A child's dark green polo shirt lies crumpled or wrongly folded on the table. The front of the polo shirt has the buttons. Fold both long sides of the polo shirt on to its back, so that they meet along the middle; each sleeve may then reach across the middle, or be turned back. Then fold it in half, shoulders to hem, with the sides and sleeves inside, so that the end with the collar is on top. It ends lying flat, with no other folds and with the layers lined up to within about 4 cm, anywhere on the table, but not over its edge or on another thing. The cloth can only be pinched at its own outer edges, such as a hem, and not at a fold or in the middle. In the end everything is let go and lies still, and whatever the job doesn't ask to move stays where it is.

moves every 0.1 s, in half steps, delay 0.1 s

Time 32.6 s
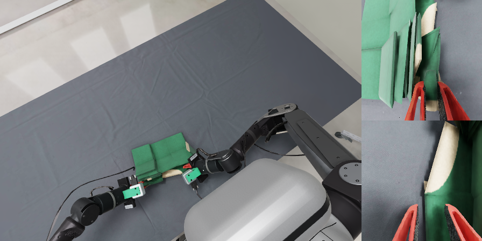C570 R509729272437577495453466582026 L468715257557575533531518407012

R500506500
R500504500
R500504500502500501475
R500502500502500501475
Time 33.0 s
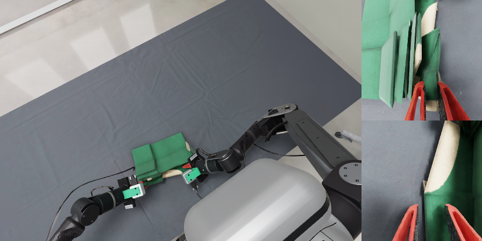C570 R509730272437577496453466581013 L468715257557575533531518407012

R501502498500500500488
R501500498500500500489
R501500498500500500489
R501500498500500500489
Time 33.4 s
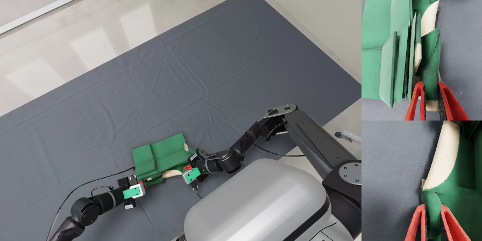C570 R509730272437577496453466582012 L468715257557575533531518407012

hold
hold
hold
hold
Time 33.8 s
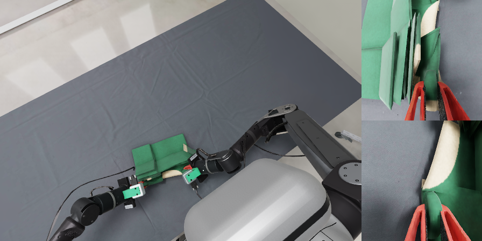C570 R509730272437577496453466582012 L468715257557575533531518407012

hold
hold
hold
hold
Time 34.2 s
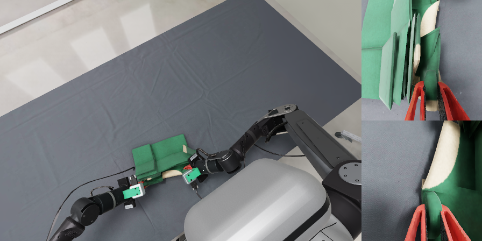C570 R509730272437577496453466582012 L468715257557575533531518407012

hold
hold
hold
R498454513498504503490 L497472515488490499490
R499410526494508506490 L496442531478482500490
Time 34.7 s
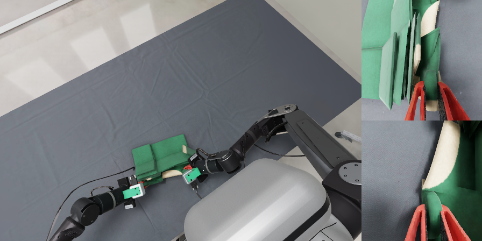C570 R509729272437577496454467582012 L467715257556576533534515407012

R496380541494508508490 L496422548479482503490
R496376553496508509490 L501420552477482502490
R496378555499508509490 L501422552474482502490
R495380557499510509490 L500424553474482502490
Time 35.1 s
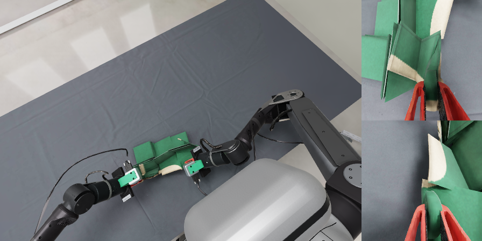C570 R510707278433574494461472588012 L466700264552582525550494414012

R494388556498510511490 L499430555476480503490
R495396557498510511490 L499436555474480502490
R498416557497510508490 L500444553477480499490
R498428557498508506490 L501450556481476497490
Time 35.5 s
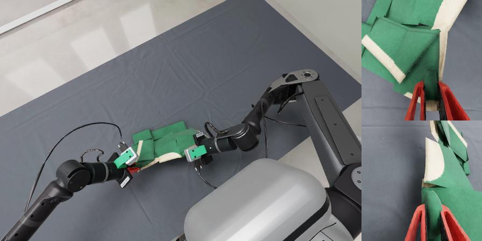C570 R509690285430571495467474591012 L465689272549586517562480424012

R498440557498506503490 L502456554488472492490
R498444557499506502490 L500458553495470489490
R499448559499506502490 L499460552497468486490
R498450557499506502490 L497460551497466486490
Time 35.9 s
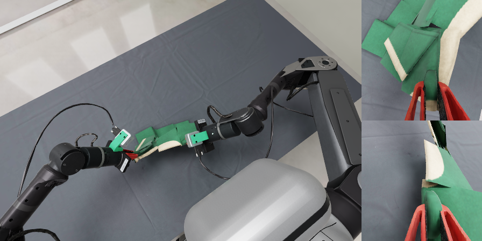C570 R509679294429570494470477593012 L465679283551583521576468444012

R499452559497506501490 L497462551496466485490
R498452557497506501490 L499462552497468486490
R497452558499506502490 L499462552497466486490
R496454555499506502490 L500462553498468484490
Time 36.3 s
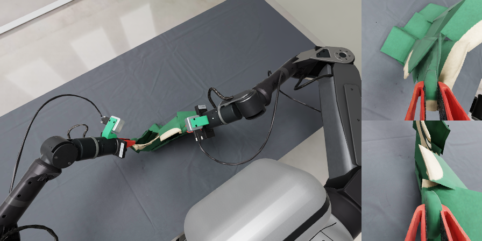C570 R509672304429570494472480594011 L464672292553578532584457466012

R496458555497506501490 L499466552498468484490
R498458557497506501490 L499468552496466485490
R498466547 L501474542498474489490
R498472539499504502490 L503478536500482493490
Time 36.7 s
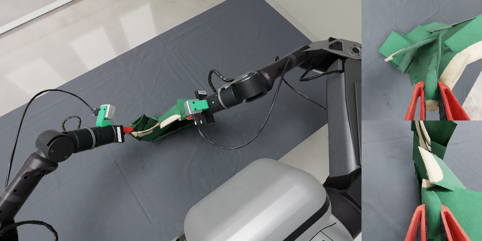C570 R509666312429571494474482595011 L464666300553574541584448485012

R499478531 L500484532499482494490
R498480528497504501490 L500486529499484494490
R498480528 L501486527500486493490
R498480528 L499486531500484493490
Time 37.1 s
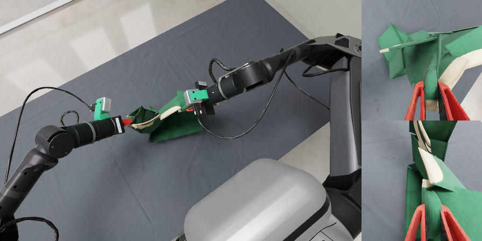C570 R508663318429571494476484596011 L463663306552572547582443497012

R499480531497502501490 L499486533500482493490
R498482528 L503486528499484494490
R498482528497504501490 L503488528499486494490
R497484527 L500488532499484494490
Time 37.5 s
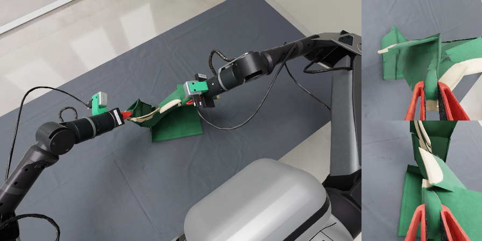C570 R508661323430571493476485596011 L463660311549570552578438509012

R496484531496502502490 L499488533500482493490
R497484527 L503488528501486496490
R498486528497504501490 L501490527499486494490
R498486528 L501490530500482493490
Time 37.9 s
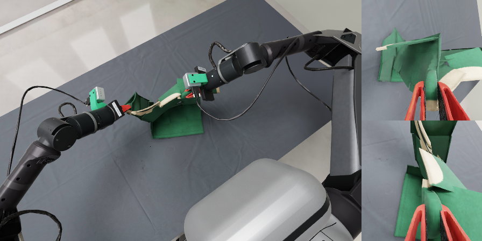C570 R508659328430571493477487597011 L462658316546568557573434520012

R497486529497502501490 L501490530500482493490
R497488527 L504492527501486496490
R496488524 L502492526501488496490
R497490519499502502490 L503494524501488496490
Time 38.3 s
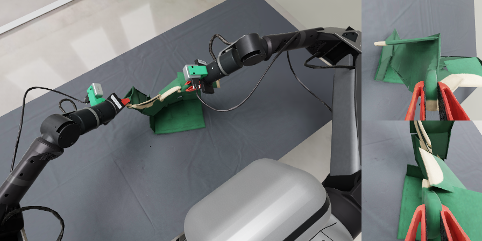C570 R508658333430571493478488597011 L462657320542567562567431528012

R498490518 L502494523499488497490
R496492517497502501490 L503496521499492497490
R496490517 L504494519499492497490
R495492514 L504496519501492496490
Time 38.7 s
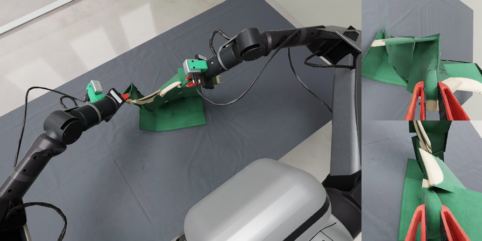C570 R508657337430571493480489597011 L462657324539566564562430535012

R496492507 L504496515501496498490
R496494507 L503498514501494498490
R497494508497500501490 L503498514499494497490
R496494509 L504498512501496498490
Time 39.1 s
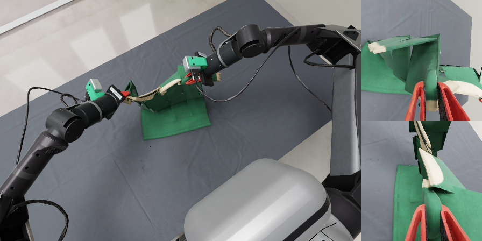C570 R508657339430571493480490597011 L461656326537565566558428538012

R497494508 L504498512501496498490
R497494505 L503498509500496500490
R497496505 L503500509498496499490
R495496504 L503500509
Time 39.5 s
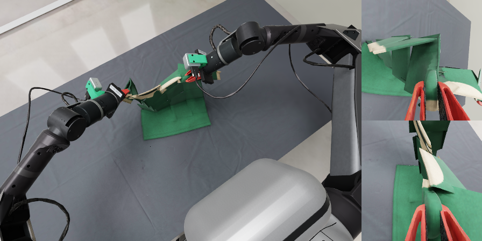C570 R508657341430571493480491598011 L461656328536565567556427540012

R495496504 L503498509501498498490
R495496504 L503498509501496498490
R498496503 L503500509
R498496503497502501490 L506500509500498500490
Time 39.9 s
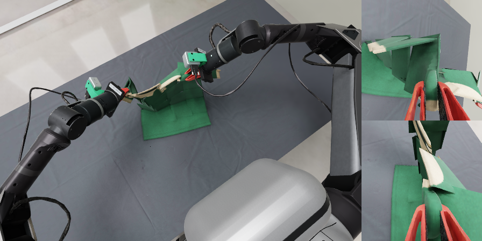C570 R508656342430571493480490598011 L461656329535565567554427542012

R498496503 L503498509
R498496503 L503498509500498500490
R498496503 L503498509501496498490
R497496505 L503498509
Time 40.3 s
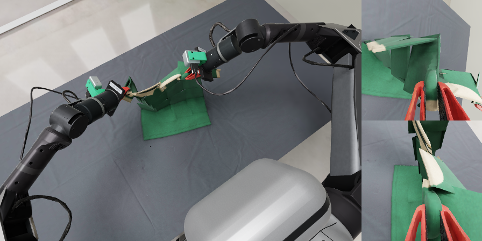C570 R508656343430571493481491598011 L461656330534565568551427544012

R497496505 L504500508500498500490
R496496502 L504500508
R496496499 L503500507
R497496498 L501498506
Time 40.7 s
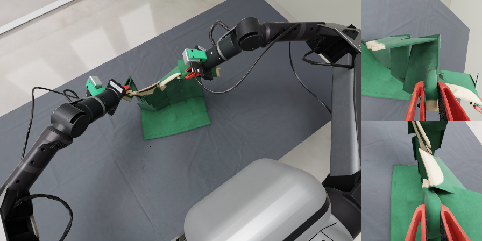C570 R508656344430571493481491598011 L461656331534565568551426545012

R497496498 L502498504
R497496498 L503498502
L505498503
L503498502
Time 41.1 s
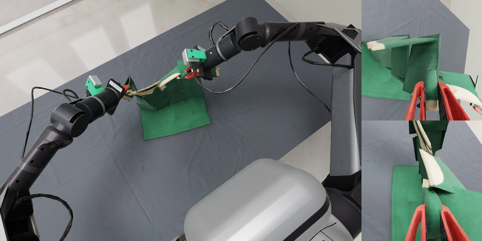C570 R507656344430571492481492598011 L461656331533565569550426545012

L503500502
hold
hold
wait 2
R502486523 L498486525506484494490
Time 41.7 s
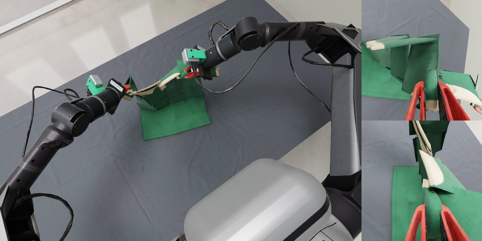C570 R507656344429570492481492598011 L462655331534565568551426545012

R500472546 L496472548509470490490
R500462560 L504464558512470489490
R497460558500504500490 L506462559511470491490
R497460558 L503464560511470491490
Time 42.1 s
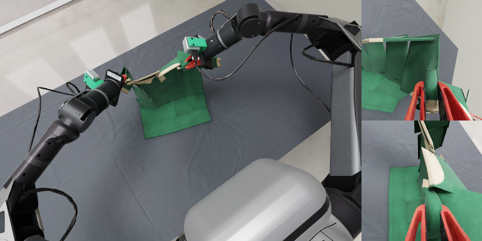C570 R508651352430571492481492598011 L460650340523558578535420549012

R495460557 L506464559511470491490
R495460557 L506466559511470491490
R495460554 L506464559511470491490
R495460554500504500490 L506464559511470491490
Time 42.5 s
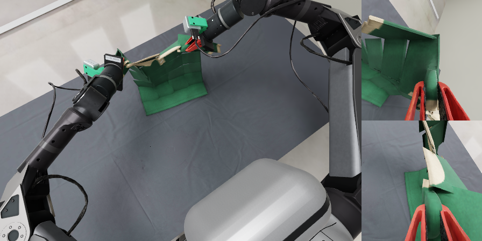C570 R508644364430571493482492598011 L459643352508551586517414549012

R495462554 L507464561511470491490
R495462554 L507464561511470491490
R493460553 L509462562511468491490
R493450532 L510452538509482494490
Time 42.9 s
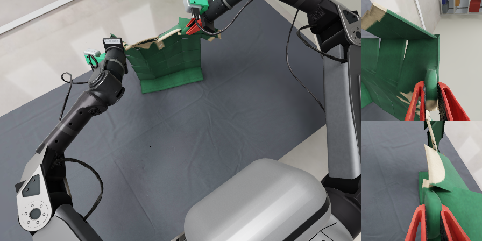C570 R508637376430571494483492598011 L457637364490544589498410544012

R493440507 L513442513507496497490
R497438498 L500440500507500497490
R498442499 L491444499505498496490
R500452500 L487454498
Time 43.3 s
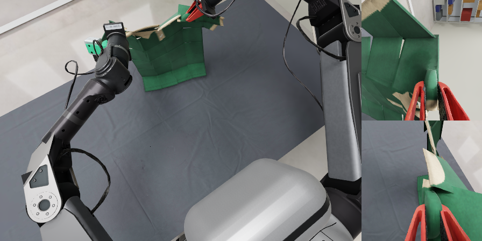C570 R508626378430571494483492598011 L460626367487540591494409540012

R500458500 L489458498504498498490
R500466500 L493466500
R498470499 L494472498
R499474497 L491476499504498498490
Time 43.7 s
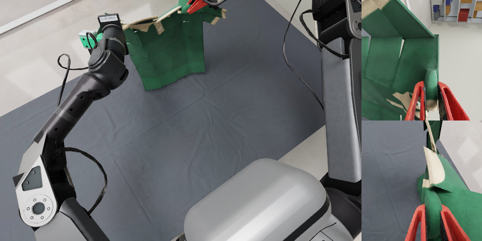C570 R508620378430571494484492598011 L459620367487539591493408539012

R500476500 L494476498
R500480500 L492480497
R500484500 L492482497
R499486497 L491484499
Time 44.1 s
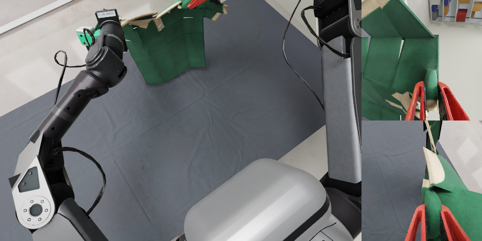C570 R509616379430571494484492598011 L459616367487538592493408537012

R500488500 L491486499
R500488500 L491486499501498498490
R500488500 L494486498
R499488497 L496486499
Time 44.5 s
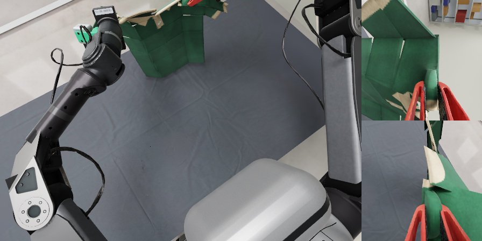C570 R509614379430571494483492598011 L458614367487538592492408537012

R499488497 L496486499503498499490
R500488500 L496486499
R502488501 L496488499
R500488500 L496486499
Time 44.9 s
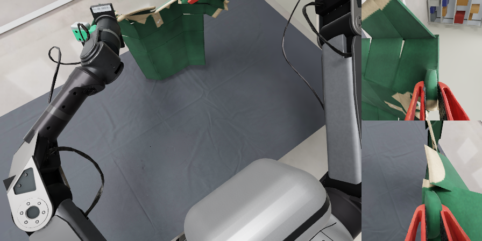C570 R509612379430571494483492598011 L458612367486537592492407536012

R499488497 L496486499
R500486500 L496484499501500498490
R500486500 L496484499
R500490500 L497488498
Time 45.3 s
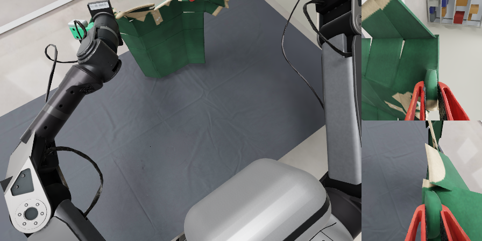C570 R509610379430571494483492598011 L457610367486537592491407536012

R499496497 L497494498
hold
hold
hold
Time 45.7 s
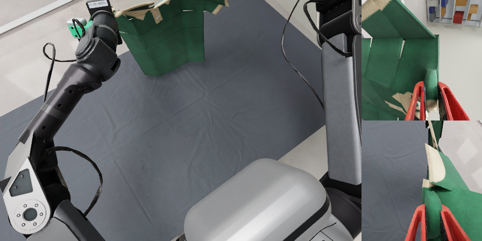C570 R509609379430571494483492598011 L457609367486537592491407536012

hold
hold
hold
hold
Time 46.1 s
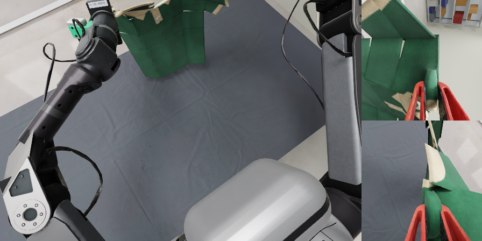C570 R509609379430571494483492598011 L457609367486537592491407536012

hold
hold
hold
hold
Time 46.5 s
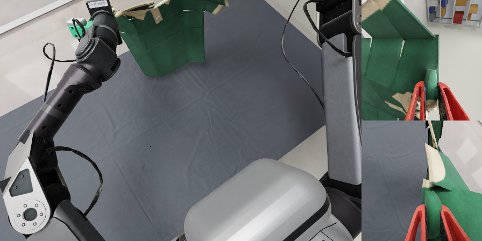C570 R509609379430571494484492598011 L457609367486537592491407536012

hold
hold
hold
hold
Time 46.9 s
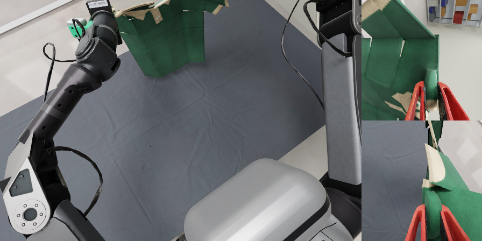C570 R509609378430571494484492598011 L457609367486537592491407536012

hold
hold
hold
hold
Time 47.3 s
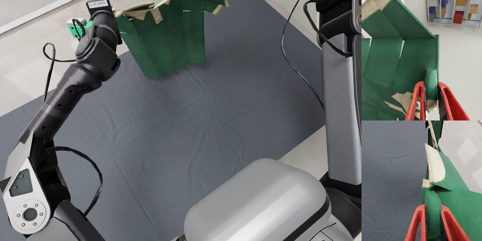C570 R509609378430571494483492598011 L457609367486537592491407536012

hold
hold
hold
hold
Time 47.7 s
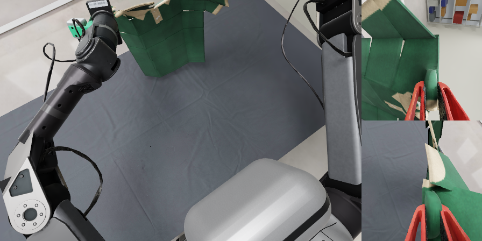C570 R509609378430571494483492598011 L457609367486537592491407536012

hold
hold
hold
hold
hold
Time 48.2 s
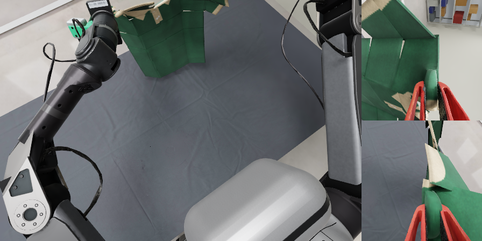C570 R509609378430571494483492598011 L457609367486537592491407536012

hold
R501508491 L501504496
R501516484 L502506489
R505520482 L497508486498500503490
R512526486 L493510486
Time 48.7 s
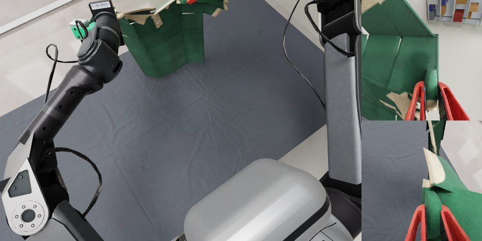C570 R508610375430571493482492598011 L459609366488537592491407536012

R512526486 L493512486496500502490
R511528488 L495512487
R509526487 L493512486496500502490
R507520490 L495512489
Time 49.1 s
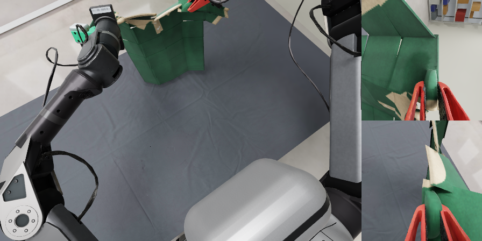C570 R509614370430571493483492598011 L459611363488538592493408538012

R507520490 L493512488496498502490
R507522486 L496512485
R508524481 L498514484496500502490
R508524484 L497512483495500504490
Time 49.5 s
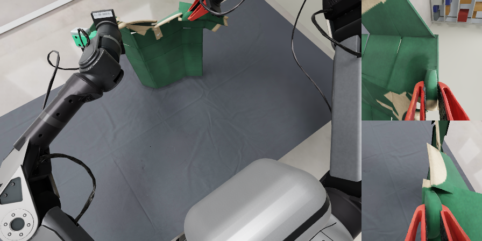C570 R509618366430571493483492598011 L460612360487540591493408540012

R508524484 L495512482
R508526484 L495514482496500502490
R507526483 L494514484496500502490
R507520490 L493510488
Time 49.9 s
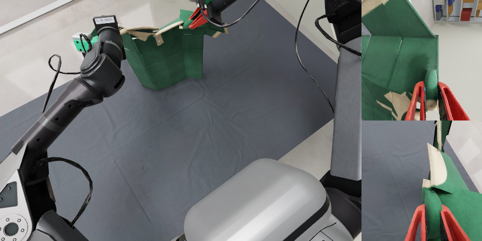C570 R510621362430571494483492598011 L460614357487542590495409542012

R508518488 L496510485496500502490
R506518484 L497512483493502503490
R506522480 L496512481493502503490
R506522480 L496510481495500504490
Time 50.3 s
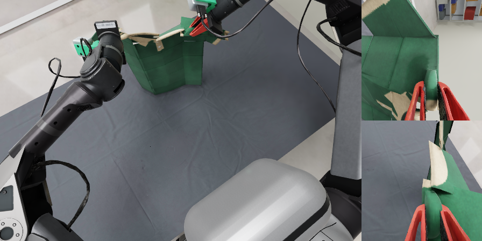C570 R510623358430571494483492598011 L460616355488545589497411545012

R509522480 L496508481494500506490
R507522478 L496508481494500506490
R506522480 L497508479495502504490
R506518487 L496506485
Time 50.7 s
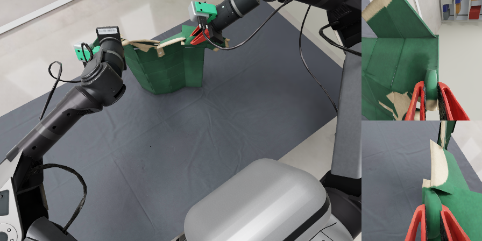C570 R511627353430571494483492598011 L461618351488548587500412548012

R506518487 L494506484495500504490
R506518484 L496510481494500506490
R507522478 L500510478494502506490
R507522478 L498512477495502504490
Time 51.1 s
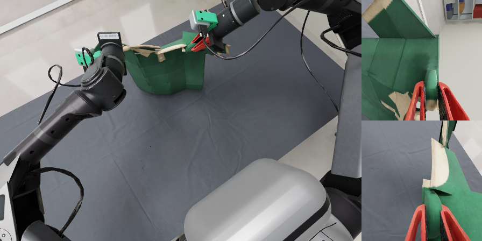C570 R512629349430571494483492598011 L462620347488551585502414551012

R507522478 L497510476495500504490
R506522480 L496510478495500504490
R507522483 L497510479495500504490
R506518487 L497508483495500504490
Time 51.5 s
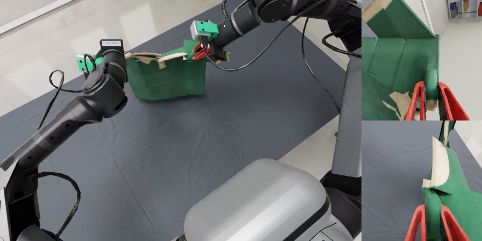C570 R513632345430571494483492598011 L462622344487553584504416554012

R505516489 L497508483497502505490
R505514489 L497510483497502505490
R505516489 L497512483497500505490
R504514491 L496512485497500505490
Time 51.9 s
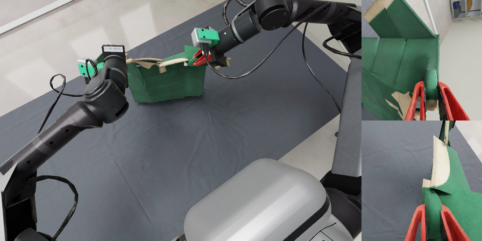C570 R513635341430571494483492598011 L463624340487555583507417556012

R503514492500498500490 L499510487497502505490
R503512492 L496510488498500506490
R504512493 L496512488498500506490
R503510495 L497510491
